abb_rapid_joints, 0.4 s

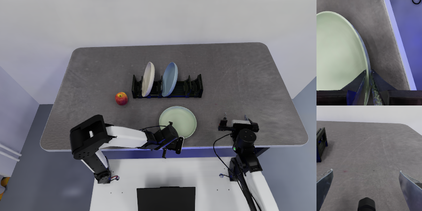R joints 8 1 1 -10 16 1, 238 -316 119, 97 -15 -21, -14 -99 2, 85. L joints -69 93 40 -1 -15 49, 173 -26 24, 43 -44 -79, -80 24 -56, 5. Camera -193 31 904, 54 2 -84, -1 -100 -3
T_ROB_R: MoveAbsJ [7.8,1.3,1.0,-10.2,15.6,1.4], vmax, fine, tool0;
T_ROB_R: g_MoveTo 85.4;
T_ROB_L: MoveAbsJ [-68.6,92.9,39.7,-1.4,-15.4,48.5], vmax, fine, tool0;
T_ROB_L: g_MoveTo 5.3;

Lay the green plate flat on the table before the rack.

T_ROB_L: MoveAbsJ [-68.9,92.7,39.5,-0.4,-15.6,48.5], vmax, fine, tool0;
T_ROB_L: g_MoveTo 0.0;
